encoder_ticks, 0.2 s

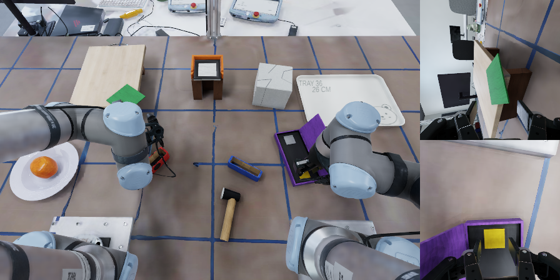R joints 75 -107 153 -136 -90 -205, 277 -311 38, 0 0 -100, -19 98 0, 44. L joints -102 -91 -135 -158 -124 256, 435 296 144, 85 39 -34, -31 -14 -94, 62. Camera 4 -2 725, 49 2 -87, 2 -100 -1
2904,828,3785,499,1027,-288,44,889,1018,514,249,632,4963,62

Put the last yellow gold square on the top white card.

2904,843,3791,478,1026,-288,44,889,1018,514,249,632,4963,62
